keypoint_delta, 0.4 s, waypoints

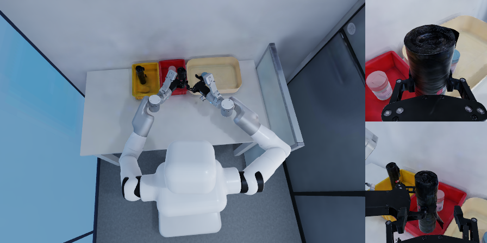R 55 972 585, -65 20 74, 75 0 66, 69. L -6 1029 643, 55 26 80, 82 0 -57, 39. Camera 1236, 0 94 34, 100 0 0

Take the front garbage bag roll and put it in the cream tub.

R446513555498500497505500502 L500500500468500522532500478
